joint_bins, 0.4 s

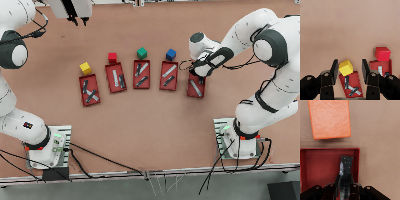R joints 11 10 16 -149 -25 145 62, 345 -369 27, -9 -25 -96, -22 -94 27, 21. L joints -20 17 2 -102 -1 118 -17, 601 322 249, 0 0 -100, -2 -100 0, 45. Camera -308 -25 1214, 40 -2 -92, -5 -100 0

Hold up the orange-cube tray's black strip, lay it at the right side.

129 130 127 129 125 128 131 1 128 128 128 128 128 128 128 131
